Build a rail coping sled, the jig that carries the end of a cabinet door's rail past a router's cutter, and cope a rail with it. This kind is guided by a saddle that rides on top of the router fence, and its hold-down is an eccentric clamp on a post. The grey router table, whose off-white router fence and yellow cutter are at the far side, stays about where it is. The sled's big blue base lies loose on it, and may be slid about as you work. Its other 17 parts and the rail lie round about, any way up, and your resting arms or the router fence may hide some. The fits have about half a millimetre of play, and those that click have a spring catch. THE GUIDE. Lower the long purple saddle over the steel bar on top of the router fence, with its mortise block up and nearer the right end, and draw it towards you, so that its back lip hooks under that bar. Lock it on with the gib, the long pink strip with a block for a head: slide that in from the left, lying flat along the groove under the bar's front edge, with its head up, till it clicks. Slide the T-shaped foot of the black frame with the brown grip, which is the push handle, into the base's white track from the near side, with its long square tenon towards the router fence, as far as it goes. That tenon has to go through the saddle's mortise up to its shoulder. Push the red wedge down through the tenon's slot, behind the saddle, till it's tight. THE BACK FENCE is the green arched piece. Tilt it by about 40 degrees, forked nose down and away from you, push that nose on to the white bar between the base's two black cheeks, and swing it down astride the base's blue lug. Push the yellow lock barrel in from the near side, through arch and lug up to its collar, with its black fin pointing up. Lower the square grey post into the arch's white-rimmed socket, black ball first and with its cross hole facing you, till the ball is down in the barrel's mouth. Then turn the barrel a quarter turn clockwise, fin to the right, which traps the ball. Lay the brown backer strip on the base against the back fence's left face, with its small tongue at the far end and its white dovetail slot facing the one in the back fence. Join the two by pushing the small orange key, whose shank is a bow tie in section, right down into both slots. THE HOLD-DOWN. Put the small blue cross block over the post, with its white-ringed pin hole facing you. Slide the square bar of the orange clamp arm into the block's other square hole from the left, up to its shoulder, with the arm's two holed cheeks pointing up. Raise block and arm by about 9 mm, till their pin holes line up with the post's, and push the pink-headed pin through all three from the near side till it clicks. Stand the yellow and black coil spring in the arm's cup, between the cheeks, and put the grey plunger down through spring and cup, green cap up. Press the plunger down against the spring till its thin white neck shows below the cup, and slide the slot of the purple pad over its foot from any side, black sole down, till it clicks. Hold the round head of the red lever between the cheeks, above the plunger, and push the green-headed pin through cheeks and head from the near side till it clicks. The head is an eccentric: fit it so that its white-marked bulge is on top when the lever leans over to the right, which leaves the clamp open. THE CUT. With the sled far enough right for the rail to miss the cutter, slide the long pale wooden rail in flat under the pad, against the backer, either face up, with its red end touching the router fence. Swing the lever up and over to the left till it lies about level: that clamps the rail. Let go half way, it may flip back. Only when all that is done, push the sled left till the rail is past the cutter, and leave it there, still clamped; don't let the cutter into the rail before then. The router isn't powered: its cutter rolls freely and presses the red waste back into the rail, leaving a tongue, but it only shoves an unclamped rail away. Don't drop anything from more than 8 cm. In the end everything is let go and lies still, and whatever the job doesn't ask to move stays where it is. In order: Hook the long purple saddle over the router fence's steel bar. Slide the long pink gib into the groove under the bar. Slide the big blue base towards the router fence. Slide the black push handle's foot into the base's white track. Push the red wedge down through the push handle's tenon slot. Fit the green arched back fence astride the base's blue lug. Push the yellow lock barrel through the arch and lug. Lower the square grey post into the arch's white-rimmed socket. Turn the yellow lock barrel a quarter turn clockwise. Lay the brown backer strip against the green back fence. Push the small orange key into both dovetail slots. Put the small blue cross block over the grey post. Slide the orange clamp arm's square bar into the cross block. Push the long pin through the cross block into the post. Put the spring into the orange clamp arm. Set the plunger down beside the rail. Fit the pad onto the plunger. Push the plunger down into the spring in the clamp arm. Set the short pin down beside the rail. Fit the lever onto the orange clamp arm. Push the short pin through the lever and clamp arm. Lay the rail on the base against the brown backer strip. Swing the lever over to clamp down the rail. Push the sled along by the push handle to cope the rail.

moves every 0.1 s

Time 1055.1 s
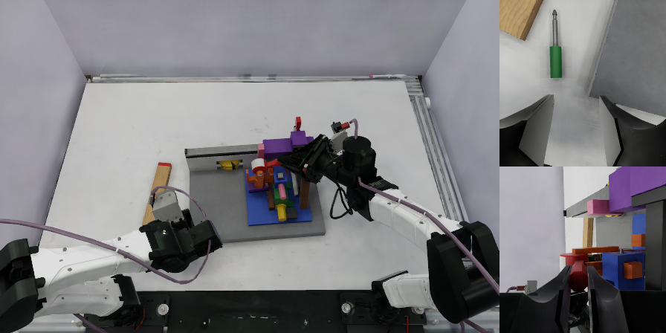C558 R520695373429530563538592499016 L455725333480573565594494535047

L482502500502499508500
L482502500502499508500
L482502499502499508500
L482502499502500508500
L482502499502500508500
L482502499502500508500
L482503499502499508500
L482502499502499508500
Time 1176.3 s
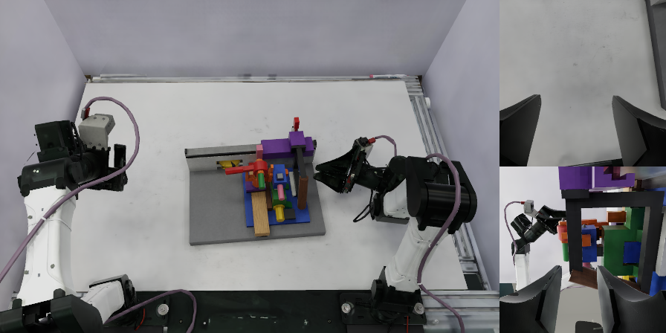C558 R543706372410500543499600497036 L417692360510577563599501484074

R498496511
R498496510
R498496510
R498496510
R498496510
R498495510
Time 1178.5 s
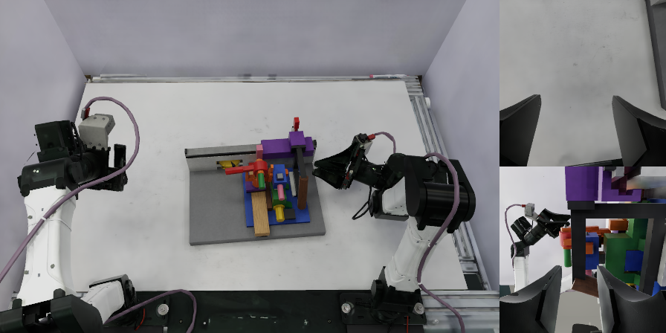C558 R542705375410499544499600500036 L417692360510577563599501484074

R485499507
R485499507
R486501508
R489502509
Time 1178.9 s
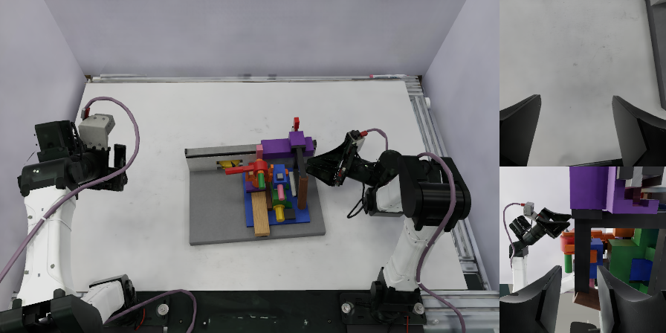C558 R537704376410499543499600501036 L417692360510577563599501484074

R490503509
R492503506
R494503506
R495503506
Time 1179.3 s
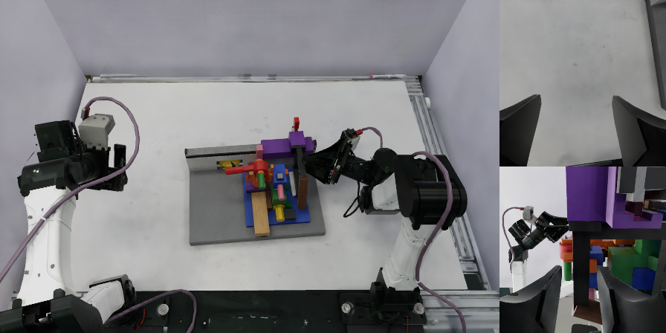C558 R534704378410499543499600500036 L417692360510577563599501484074

R493502506
R493502505
R494502504
R495502504
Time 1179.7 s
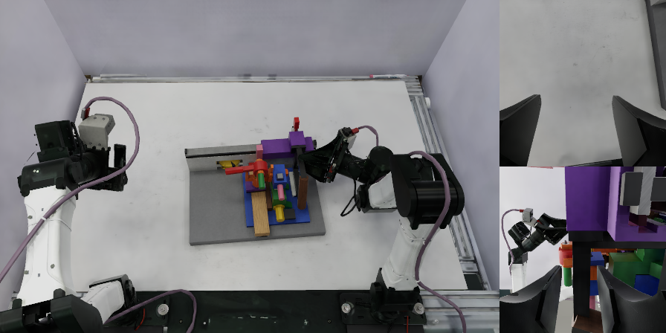C558 R532704379410499543499600500036 L417692360510577563599501484074

R497502504
R498502503
R500503502
R500503501
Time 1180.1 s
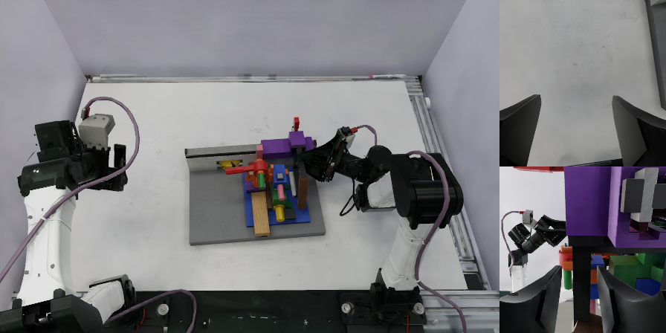C558 R531704380410499544499600500036 L417692360510577563599501484074

R500503500
R500502500
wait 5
R500501500501499499463
R500501500501499499463
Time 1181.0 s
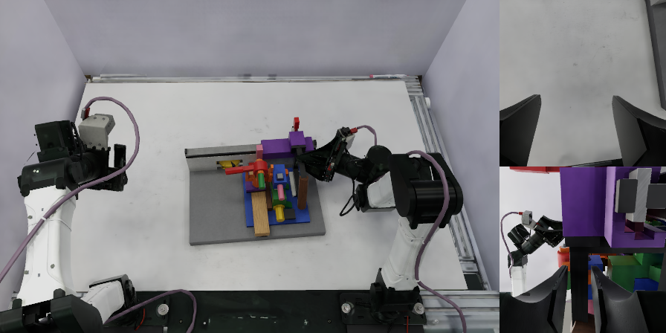C558 R531705380410500544499600499020 L417692360510577563599501484074

R500500500501499499476
R500500500501499500485
R500500500501499500484
R500500500501499500484
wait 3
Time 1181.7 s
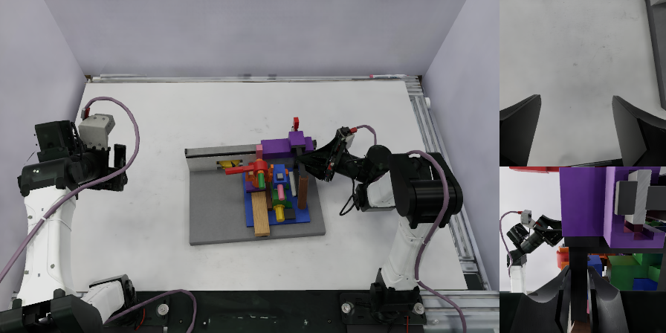C558 R531705380410500543500600500016 L417692360510577563599501484074

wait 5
R497500499
R493500497500499500490
R489500496
R489500496
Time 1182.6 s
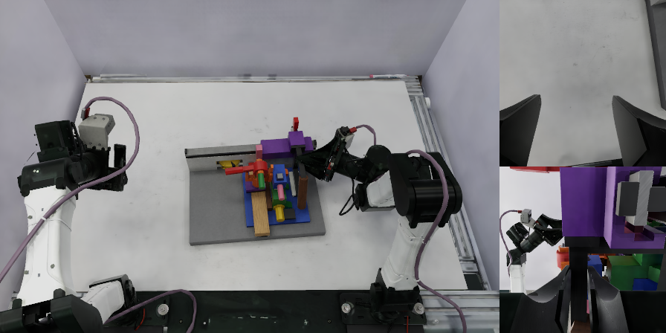C558 R531705380410500543500600500016 L417692360510577563599501484074

R486500495500497500490
R484500493499497500490
R482500492499496500490
R484500492499496500490
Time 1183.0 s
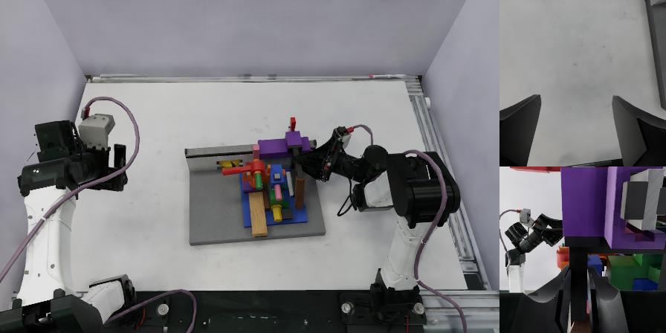C558 R529705380410499543500600501016 L417692360510577563599501484074

R483500491499496500490
R483500491499495500490
R481500489499495500490
R479500489499495500490
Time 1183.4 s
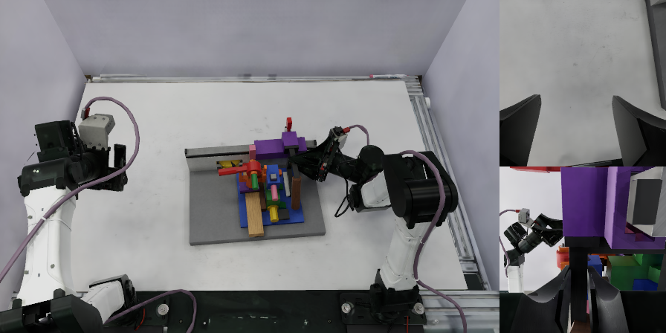C558 R526705379409499542500600501016 L417692360510577563599501484074

R478500489499495499490
R478500489499495500490
R478500489499495500490
R478500489499495500490
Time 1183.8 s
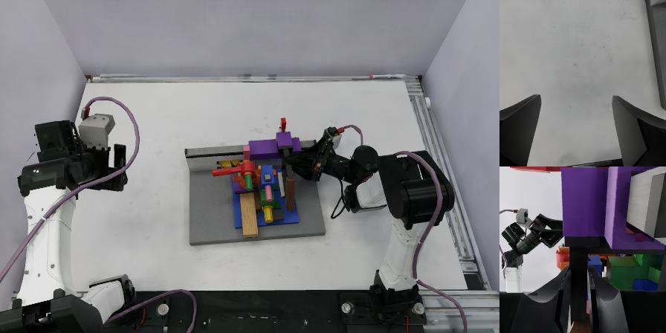C558 R523705379409499542500600501016 L417692360510577563599501484074

R478500489499495500490
R477500489499495500490
R476500489499495500490
R477500489499495500490
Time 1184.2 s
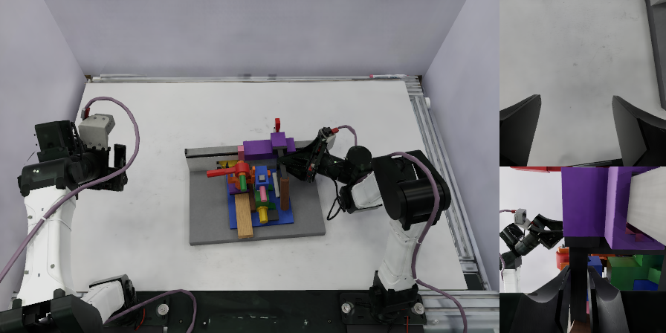C558 R519705379409499542500600501016 L417692360510577563599501484074

R477500489499495500490
R478500489499496500490
R478500489499496500490
R475500488499496500490
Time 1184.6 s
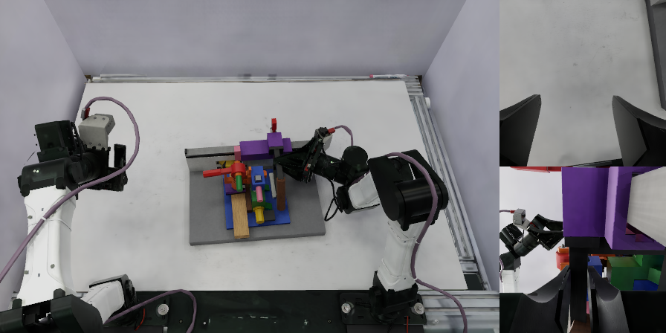C558 R517705379409499542500600501016 L417692360510577563599501484074

R471500487499495500490
R468499487499495500490
R465499487499495500490
R461499487499495500490
R457499486499495500490
R500500500500500500490
R500500500
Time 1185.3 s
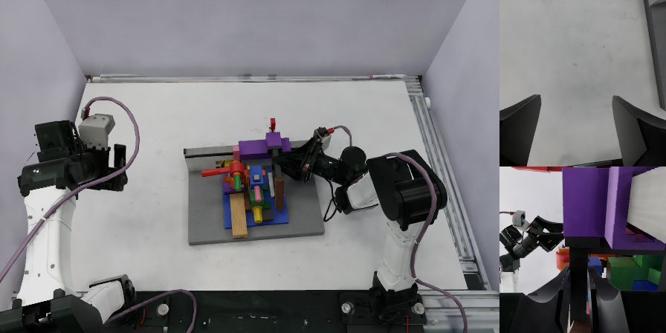C558 R516705379410499543500600502016 L417692360510577563599501484074

R497500498
R498500499
R498500499500500500520
R498500499500500500520
